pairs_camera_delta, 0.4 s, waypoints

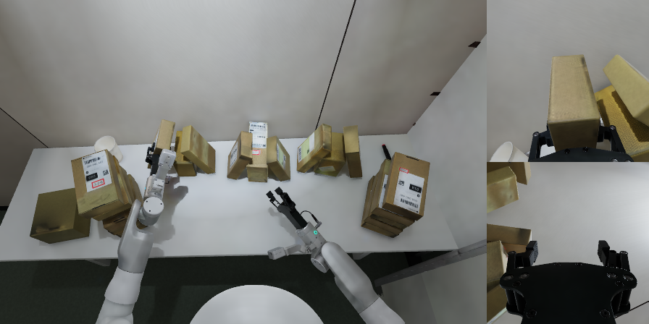R 101 102 879, -64 -77 2, 26 -25 -93, 70. L -297 -46 996, -6 -78 62, 90 23 38, 48. Camera 1030, -4 -50 -87

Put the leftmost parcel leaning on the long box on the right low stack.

R: position x=+0 y=+0 z=+0 | L: position x=+44 y=+15 z=-61 rotation rx=+10.9 ry=-12.9 rz=+21.2 grip=-45
